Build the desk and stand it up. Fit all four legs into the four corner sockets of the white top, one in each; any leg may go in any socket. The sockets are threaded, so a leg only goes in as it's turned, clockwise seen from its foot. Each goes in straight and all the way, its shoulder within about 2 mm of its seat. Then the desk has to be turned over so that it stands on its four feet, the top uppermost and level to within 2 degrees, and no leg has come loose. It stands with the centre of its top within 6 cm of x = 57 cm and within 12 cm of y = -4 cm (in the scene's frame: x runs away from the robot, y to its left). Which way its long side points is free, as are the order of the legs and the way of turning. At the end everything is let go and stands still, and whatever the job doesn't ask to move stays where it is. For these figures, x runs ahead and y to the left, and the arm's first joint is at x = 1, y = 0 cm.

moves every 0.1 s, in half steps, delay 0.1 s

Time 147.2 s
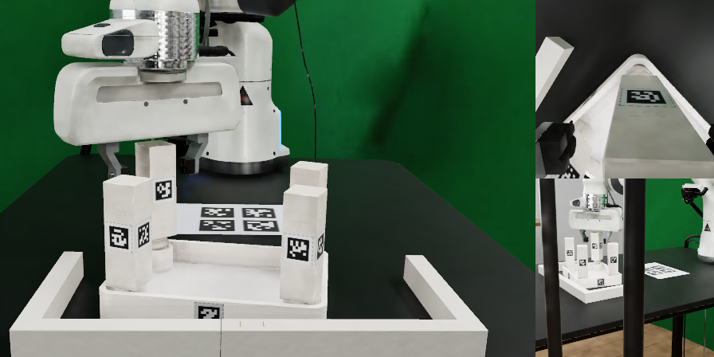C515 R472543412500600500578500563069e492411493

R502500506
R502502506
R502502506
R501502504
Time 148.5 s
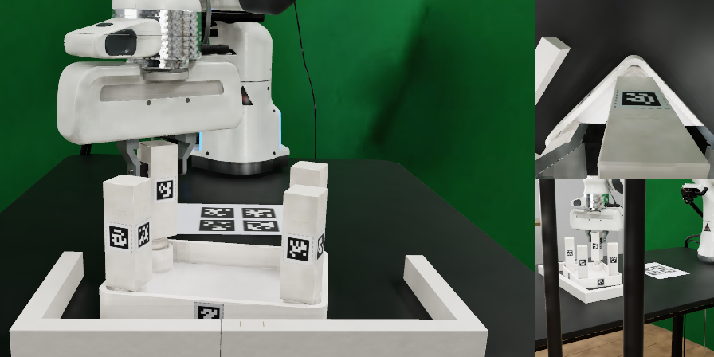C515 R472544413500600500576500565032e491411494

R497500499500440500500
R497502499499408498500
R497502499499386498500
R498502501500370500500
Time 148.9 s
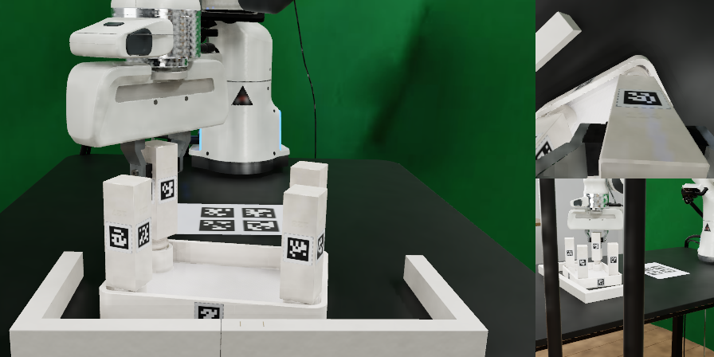C515 R472543413500600500544500590032e490411494

R498502501500366500500
R501504502502362499500
R501506502502362499500
R501506504503404501500
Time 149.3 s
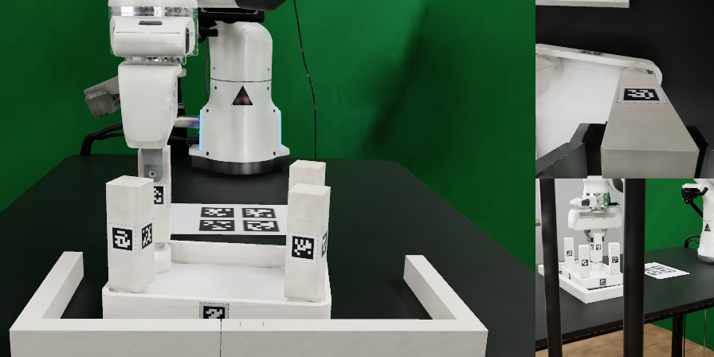C515 R472543412500600499474501597032e487411495

R501504504504446500500
R503504503504476499500
R506504504504488499500
R503504503504494499500
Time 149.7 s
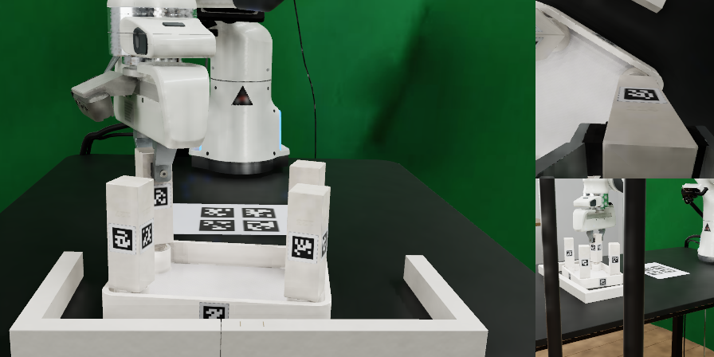C515 R471543412500600499454501589032e486411495

R503504503504496499500
R503504503
R501504502
hold
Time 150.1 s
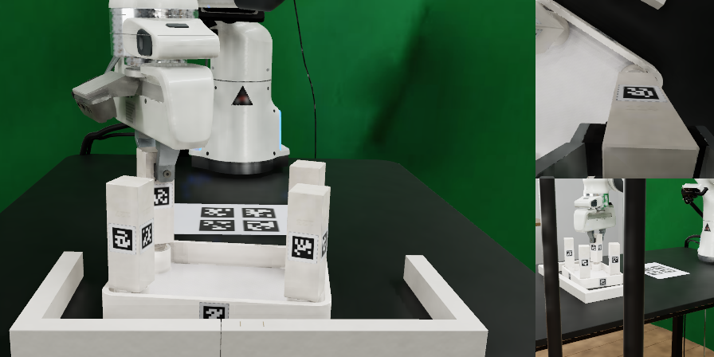C515 R472543413500600500452500588032e486411495

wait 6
R499502496
R498502494500504500500
R497502493500506500500
R497502493500512500500
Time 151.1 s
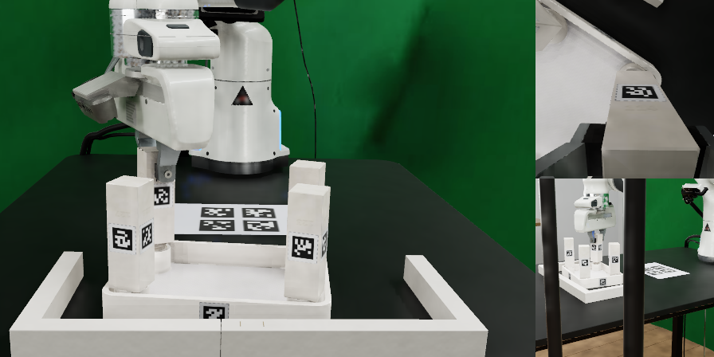C515 R472543413500600501452500588032e486410495

R496502491500520500500
R498504490500546500500
R500504489498570501500
R505504490498606501500
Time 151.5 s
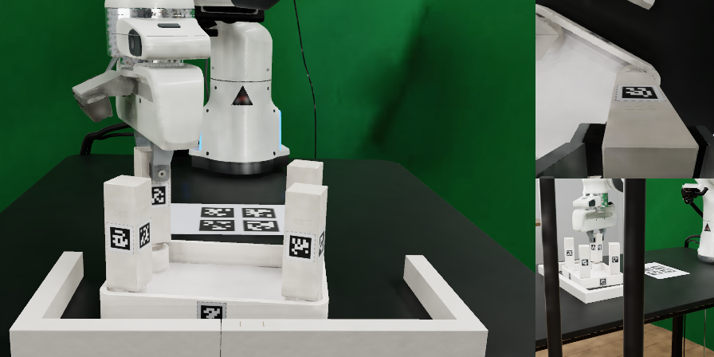C515 R470543413500600501467499594032e486411495

R507506491498632501500
R509506490498648501500
R511506489498654501500
R510506487496658501500
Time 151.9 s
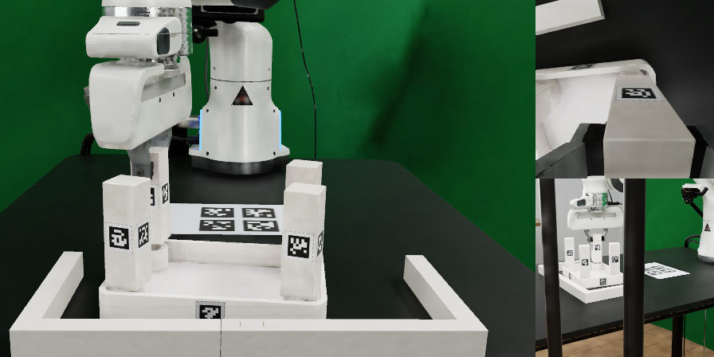C515 R470543413501600502536498593032e489411495

R508506488496658501500
R508506486497658503500
R506506487497658503500
R506506487497660503500e530510488
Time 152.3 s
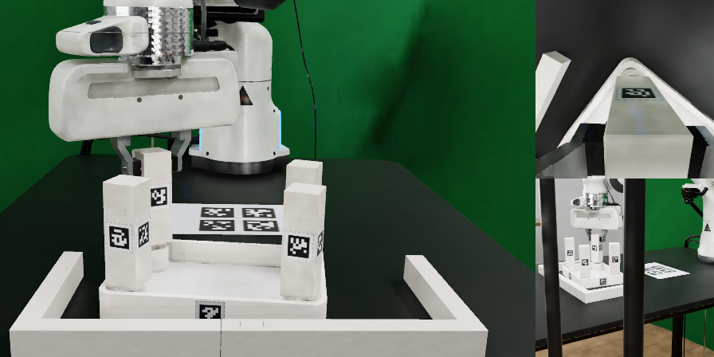C515 R471543414501600502593498538032e493411494

R507506484497660503500e530510488
R505506485497662503500
R505504485497664503500
R505504485497664503500
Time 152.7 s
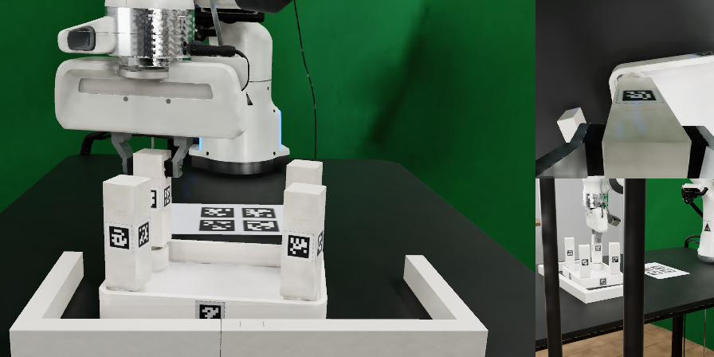C515 R471543414501600501591500459032e496412493

R505504485498662505500
R505504485498662505500
R505504485498660505500
R503502486498660505500
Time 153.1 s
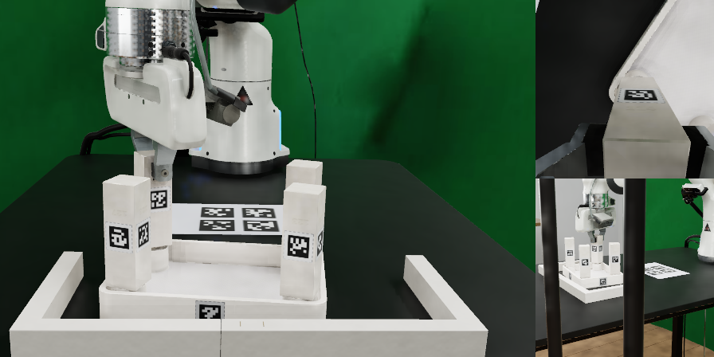C515 R471543413501600501530501405032e502413493

R501502487500658504500
R501502487500612504500
R500502485498564505500
R499502486497530503500
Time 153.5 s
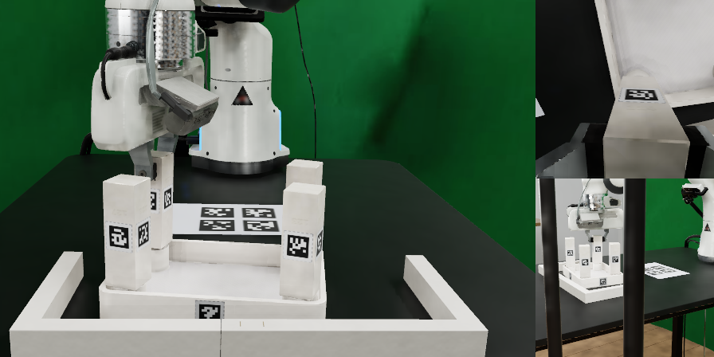C515 R472543413501600502469502405032e506414492

R499502487497516503500
R499500487497510503500
R501500487497508503500
R502500489497506503500
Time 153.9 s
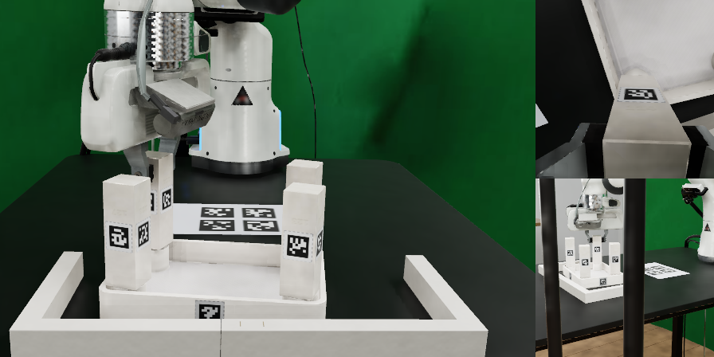C515 R471544413501600501464502407032e507415492

R503500490
R502500495
hold
hold
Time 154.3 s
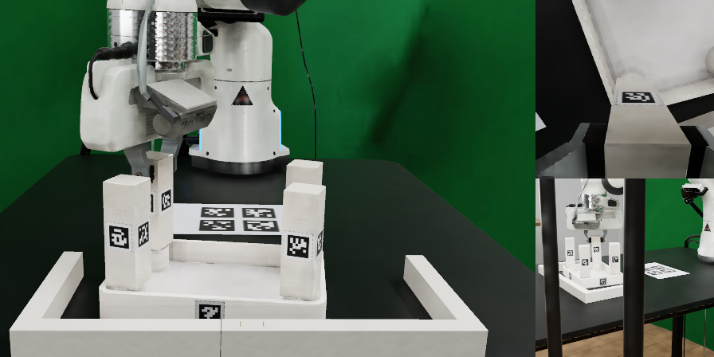C515 R472544412500600501463501407032e509415491

hold
hold
R495500504498494501536
R495500509498490501536
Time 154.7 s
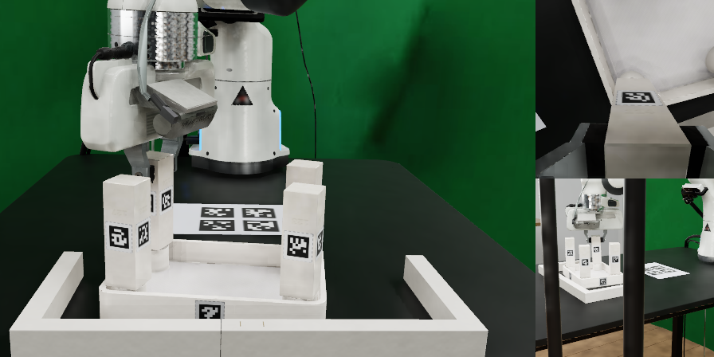C515 R472543411500600500462500407046e509415491

R495500510500462500521
R496502512500434500500
R497502514502396499500
R497502514502370499500
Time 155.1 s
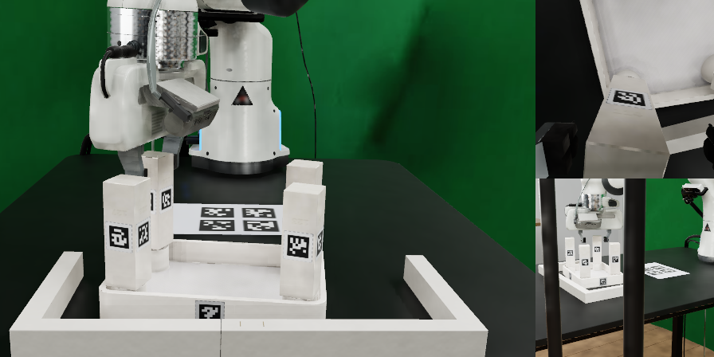C515 R472544411499600499487499401067e508416491

R496498517502352499500
R495492515501344497500
R500484515500342496500
R502478516500340496500
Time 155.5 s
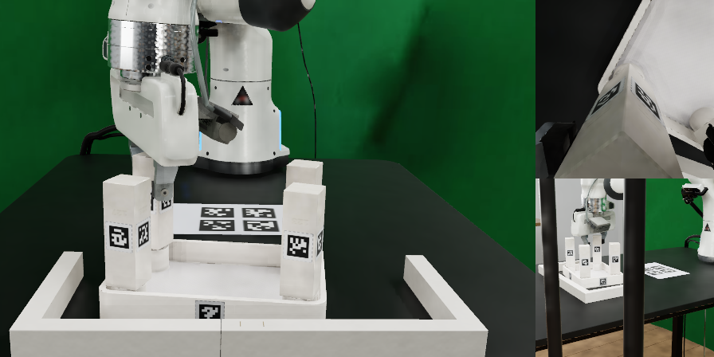C515 R471547411498600500559502419067e504416489

R504476516500340496500
R505476517500340496500
R503476518500340496500
R503476518499340498500
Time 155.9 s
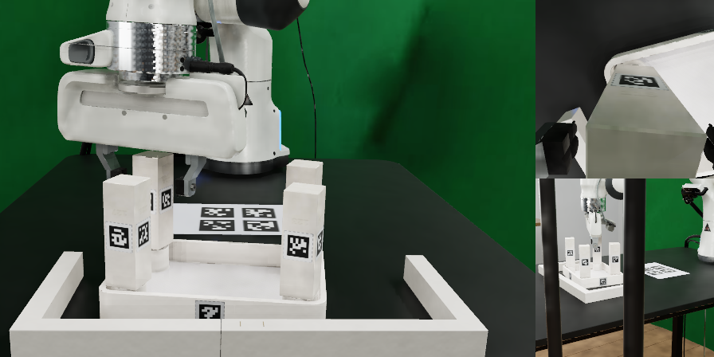C515 R471547410499600501599501487067e498415489

R501476519499338498500
R501476519499338498500
R501476519499338498500
R501476519497338499500
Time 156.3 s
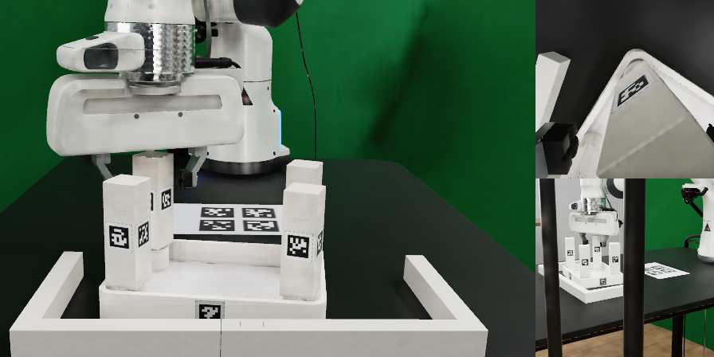C515 R471547411500600501577499564067e493414490

R501476519497386499500
R501476519498432501500
R501474519498466501500
R503476518498480501500
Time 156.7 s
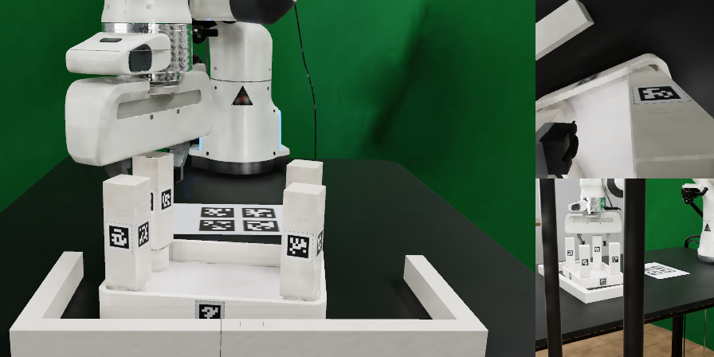C515 R471547411501600501543499590067e490413491

R501476519498486501500
R499476520498488501500
R498478518498492501500
R499482513
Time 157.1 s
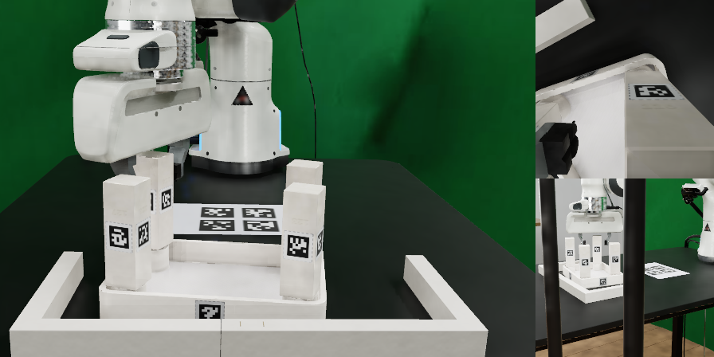C515 R471545412500600500539499592067e489412492

R498488507
hold
R501504497
R500508496
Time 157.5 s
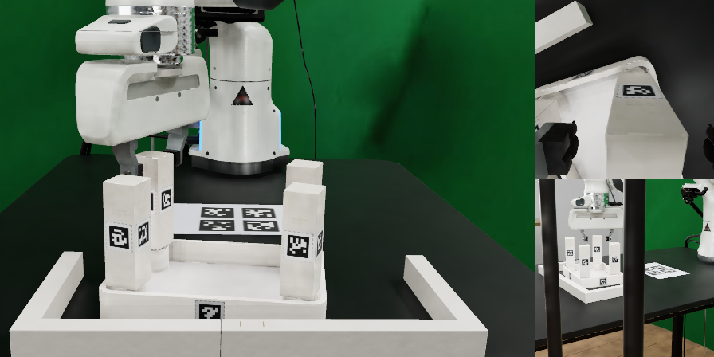C515 R471543414501600500537500593067e488410495

R500508496
R498508494
R498508494
R498508494
R498506494
R498506494
R500502494
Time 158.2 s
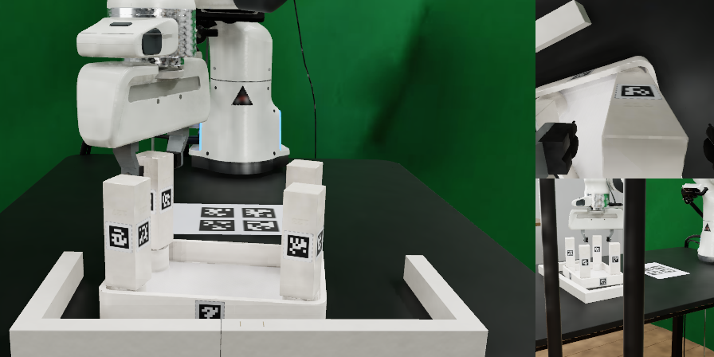C515 R471544414500600500537500593067e489410495

R500500494
R500498494
R500498494
hold
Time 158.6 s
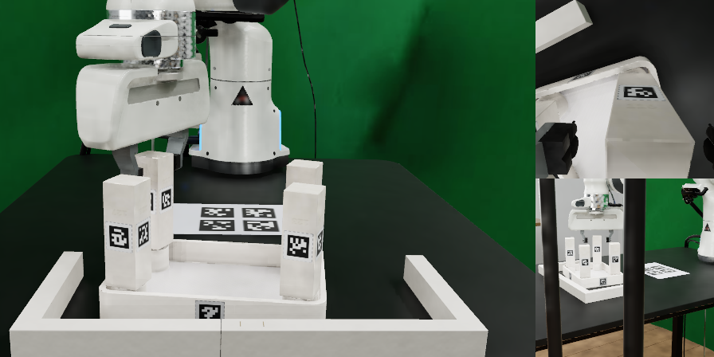C515 R471544413500600499537500593067e489411494

hold
hold
hold
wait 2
R501500502502502499464
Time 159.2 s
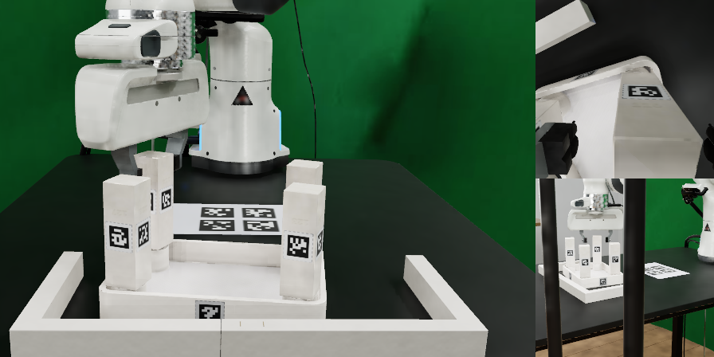C515 R471544413500600499537501593067e489411494

R501500502502506499464
R501498502502512499479
R501498502500516500500
R501498502500540500500
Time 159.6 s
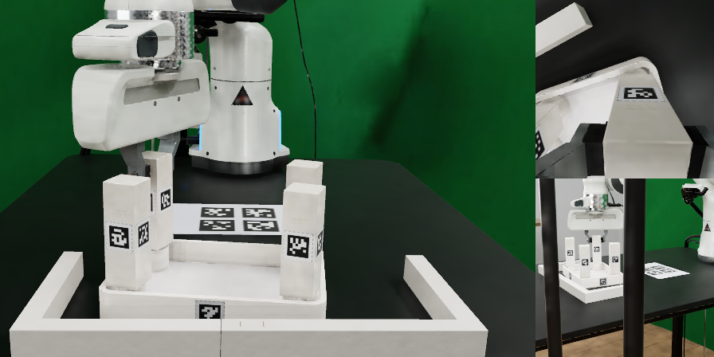C515 R470544413500600500542500591032e489411494

R503500501500562500500
R504500500500596500500
R504500500499622498500
R506502500499640498500
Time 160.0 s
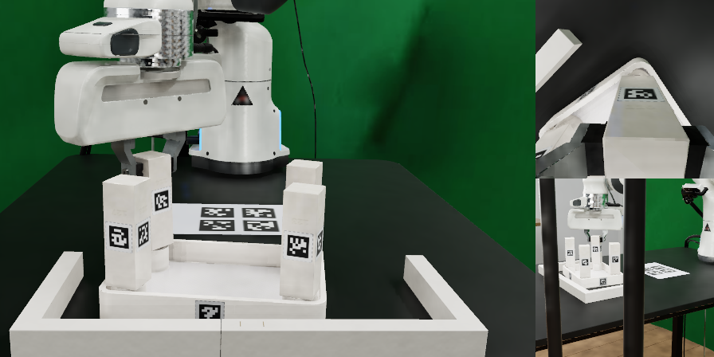C515 R470543413499600501576500565032e491411494

R506502500497646499500
R506504500497650499500
R504504500497650499500
R504506499497650497500
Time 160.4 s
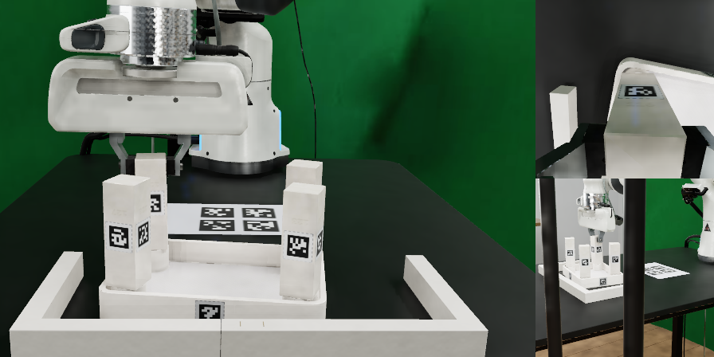C515 R471543413498600500600502492032e494411494

R502504499499652496500
R502504499499652498500
R499504498499652498500
R501506497497650499500
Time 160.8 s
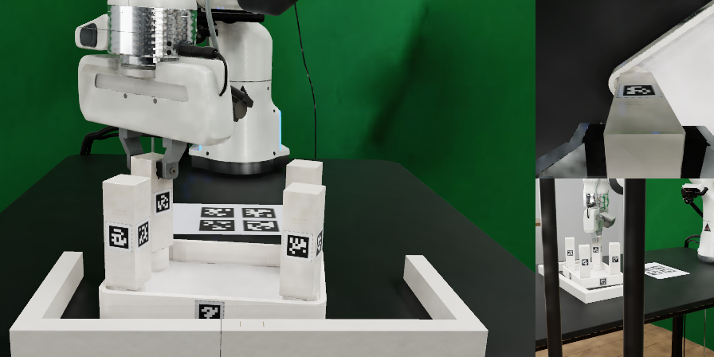C515 R471543413499600501563501423032e499412493

R501506497497650499500
R502506499498650501500
R500508500500652500500e533512491
R500508500500606500500e523510493
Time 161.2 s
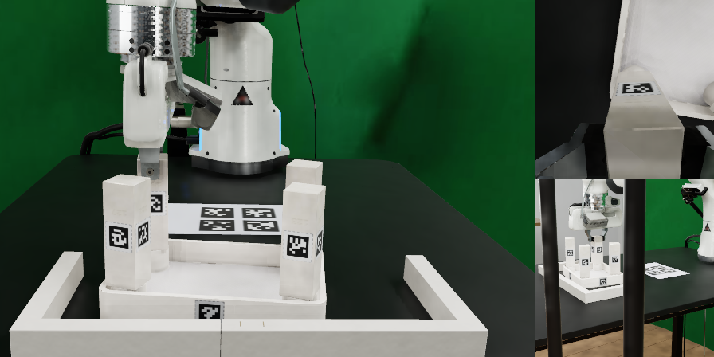C515 R471543413499600501489501401033e504413493

R500508500499560498500
R498508501499526496500
R498508501499514498500
R498508501499508498500
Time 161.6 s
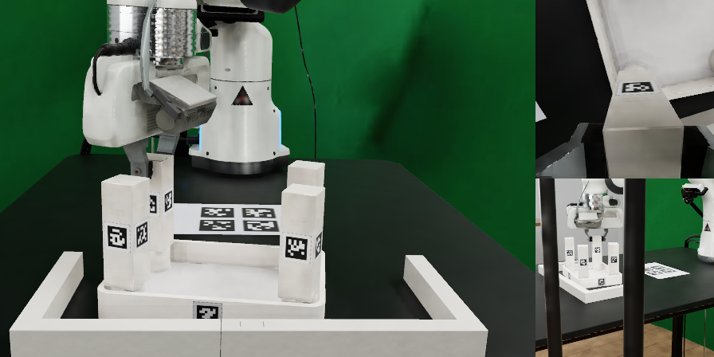C515 R471543413499600501466501406033e505414493

R498508501497506499500
R498508501
R498506501
R498506501
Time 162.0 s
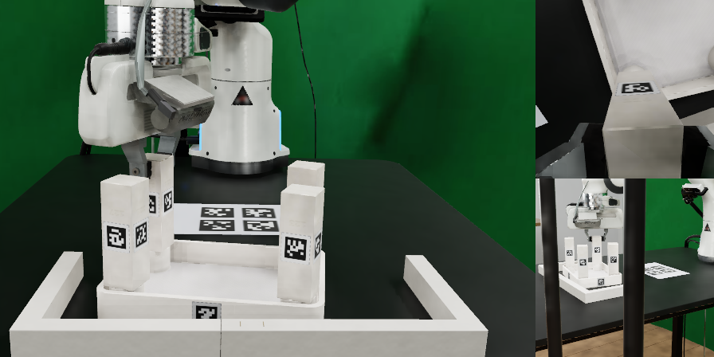C515 R471543413500600500463500407033e505414493

R498506501
R498506501
R498506501
R498506501
R500506500501492502535
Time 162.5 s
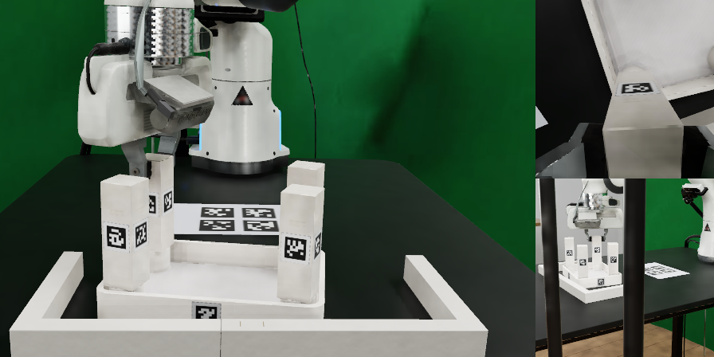C515 R471543413500600500462500407033e506414492

R504506499501488502535
R506504498500460500521
R507496495497434499500
R506492493497396497500
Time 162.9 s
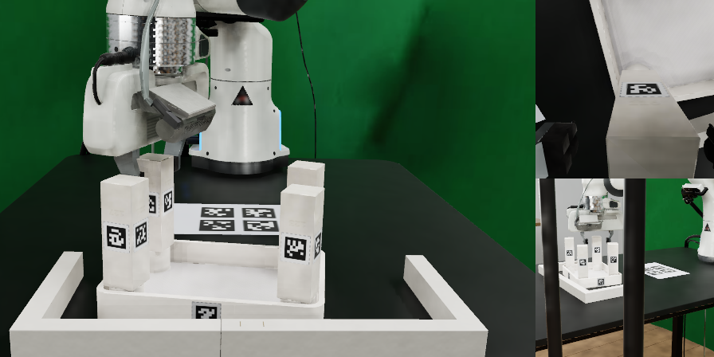C515 R471545413499600502476502403067e506415491

R500488494497370497500
R495484498497352497500
R495478498497346497500
R497472497499342496500
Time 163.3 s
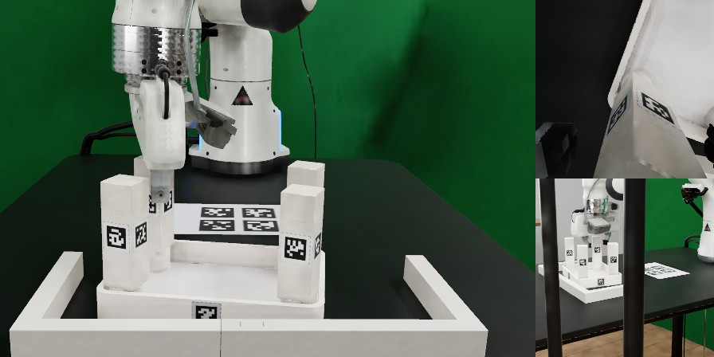C515 R471548413498600502544503410067e504415490

R501466497496342495500
R503462497496342495500
R504460499495340493500
R502460499496340495500
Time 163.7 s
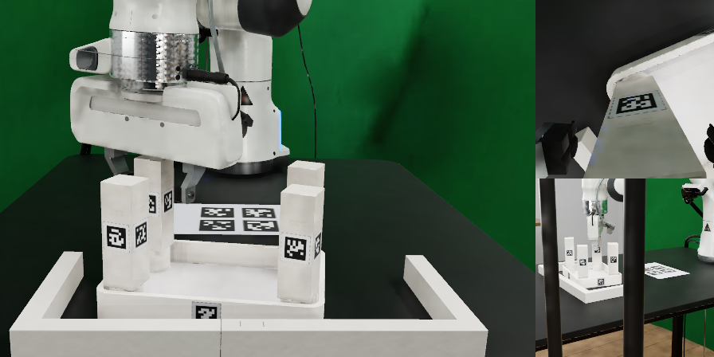C515 R471548413499600503595502469067e498415489

R503460501494338496500
R501462502494338496500
R501462502494338496500
R500462504493338498500
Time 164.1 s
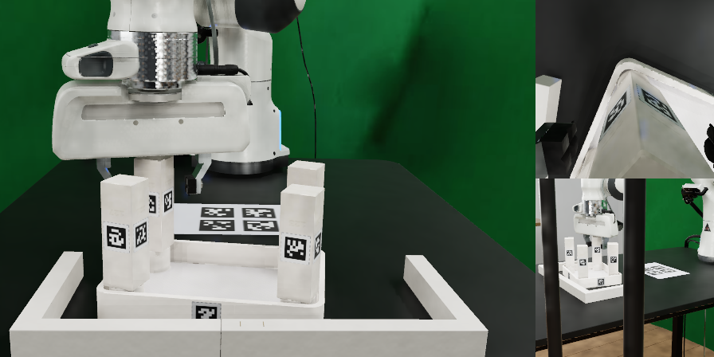C515 R472549412501600503588498548067e493414489

R499460503493338498500
R499464503484386487500
R501468504480434476500
R500470504475470465500
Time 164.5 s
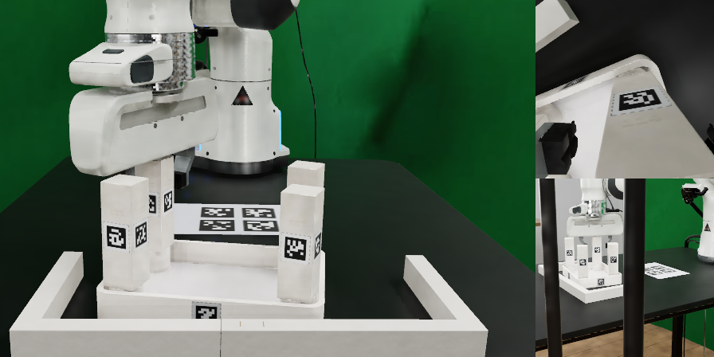C515 R472549412507600501542496591067e488414490

R500472504474486461500
R500474504475492458500
R498480507478494459500
R497480510485494472500
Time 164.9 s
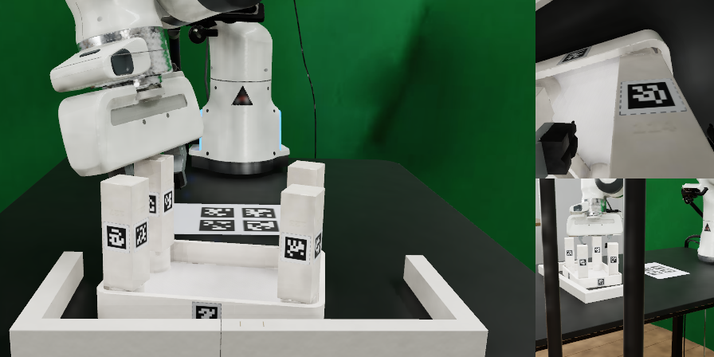C515 R473549411528595490538498592067e481414490

R497482510490494485500
R500482504493494494500
R506480500495494498500
R506478500495494498500
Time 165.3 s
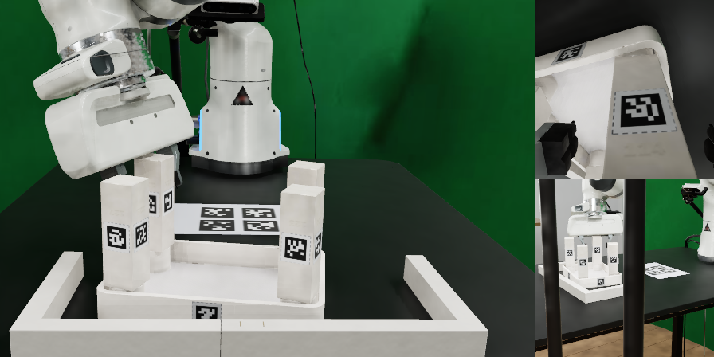C515 R472549413534593488538498592067e478414491

R506478500495494498500
R504478500496494500500
R503480501
R499482503
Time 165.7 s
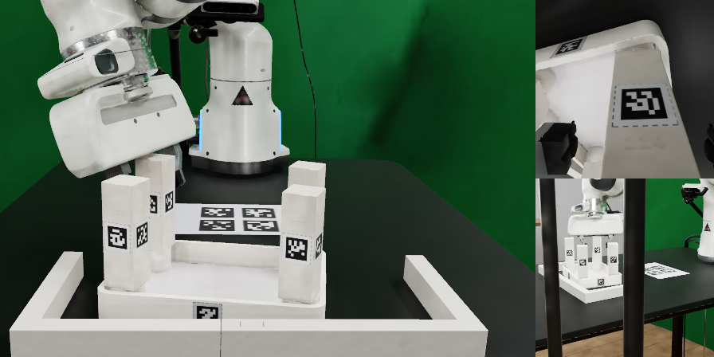C515 R473548412535593487536499593067e478414492

R495484504
R494490507
R495496509
R497500508
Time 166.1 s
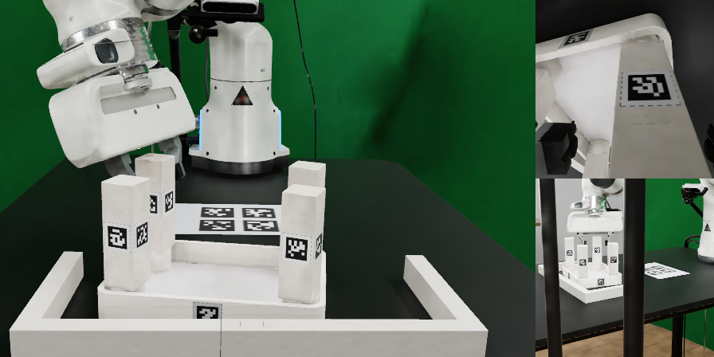C515 R472546412536592486535500594067e478413493

R500502504
hold
hold
hold
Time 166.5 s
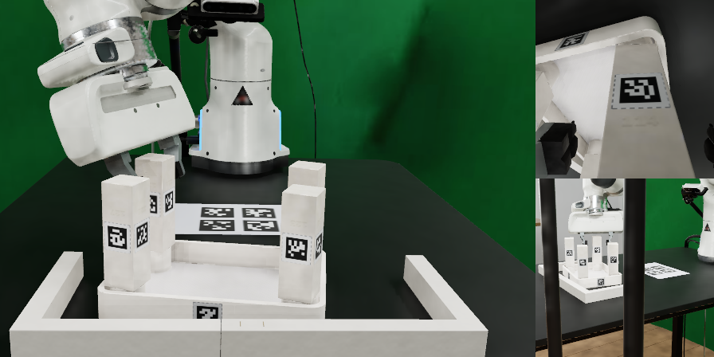C515 R472546413536593487535500594067e478412493

hold
R499502498500500500460
R499502498500500500460
R499502498500500500460
R499502498500500500466
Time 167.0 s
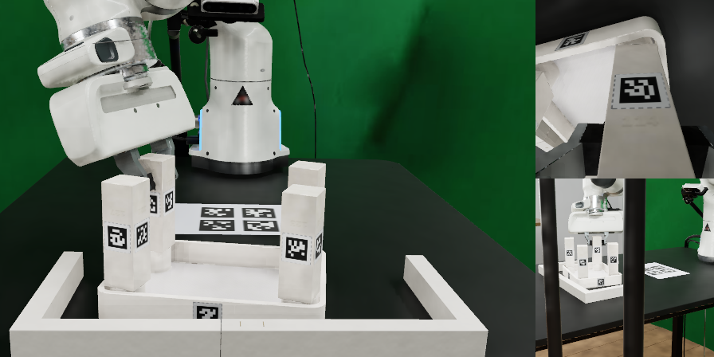C515 R472546413536593487535500594032e478412493

R499502498500500500468
R499502498500500500469
R499502498500500500469
R500486500501500502490
R502472499500500504490
R508446499501498519490
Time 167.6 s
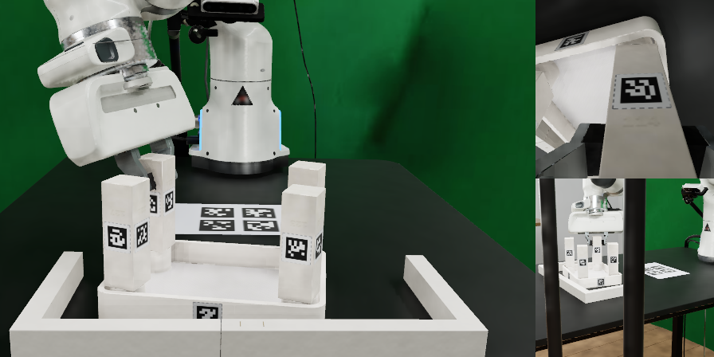C515 R472546413535593487535500594032e479412494

R514422499503498529490
R525406499502500542490
R533398502499500548490
R539402506498502550490
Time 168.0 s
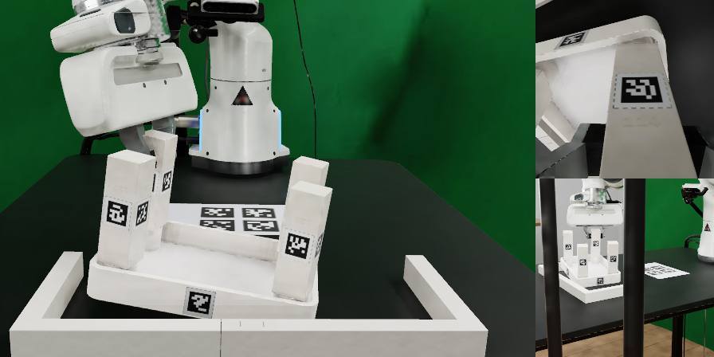C515 R474537411518598491530503595031e483408500

R539410506496502551490
R536420505496500549490
R537426502493500548490
R537434501495500547490
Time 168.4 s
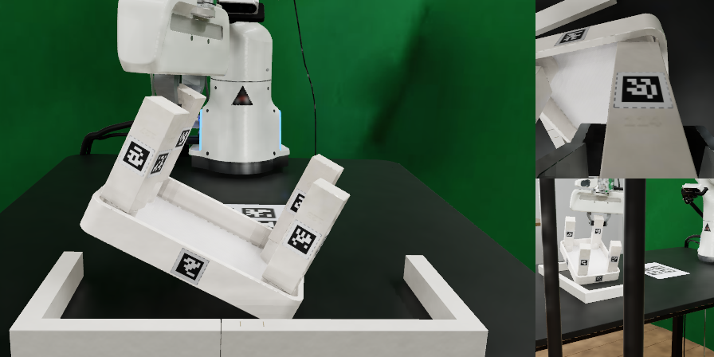C515 R479526412490599492526511596031e488404508

R539438500496500549490
R540442497496500549490
R541446490496498549490
R544450485494498550490
